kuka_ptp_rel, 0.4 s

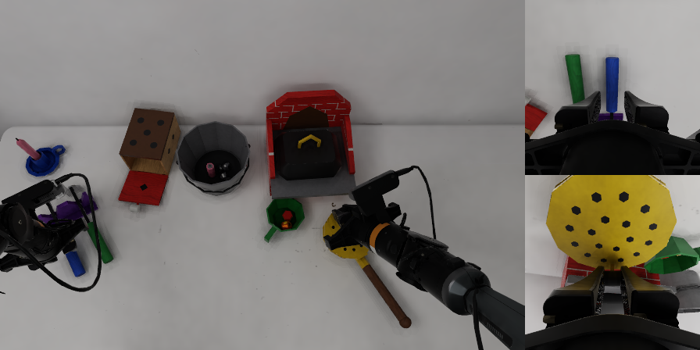R joints 16 104 -47 -59 -9 52, 402 -153 77, 59 31 -74, -45 89 2, 16. L joints 14 106 -59 1 40 -21, 338 377 61, 12 8 -99, -52 85 1, 31. Camera 143 -3 776, 44 0 -90, 0 -100 0

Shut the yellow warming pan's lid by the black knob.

R: PTP_REL {A1 0.30, A2 2.13, A3 -0.52, A4 7.45, A5 -0.22, A6 -7.29}
R: GRIP(10.4)
L: GRIP(31.4)
